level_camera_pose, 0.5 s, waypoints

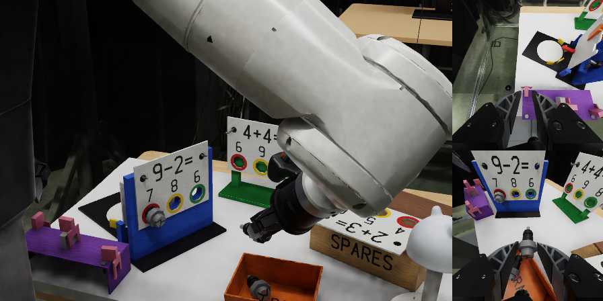R 62 505 783, -46 72 53, 76 0 65, 34. L -346 486 864, 16 89 44, 94 0 -33, 20. Camera 611, 0 42 91, 100 0 0
R516626446454572553576500565034 L414621466516589544594500467020

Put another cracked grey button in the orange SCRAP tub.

R522634433463581545576500565000
